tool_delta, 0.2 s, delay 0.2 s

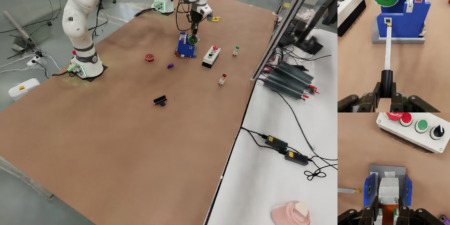R 221 708 1216, 1 100 0, -5 0 -100, 35. L 245 771 1443, -9 81 -58, -99 -1 15, 20. Camera 863, 5 80 60, 100 -6 0

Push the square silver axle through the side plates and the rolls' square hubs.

R500500500500500500465 L507496506500499498480
